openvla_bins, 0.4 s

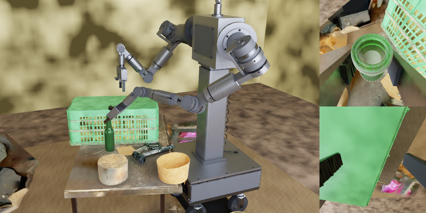R -288 -140 2409, -2 94 34, -34 -33 88, 96. L -324 86 1949, -66 57 48, 35 -33 88, 34. Camera 1013, 0 -94 -34

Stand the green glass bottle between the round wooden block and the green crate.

128 128 128 128 128 128 255 123 152 140 127 130 128 0
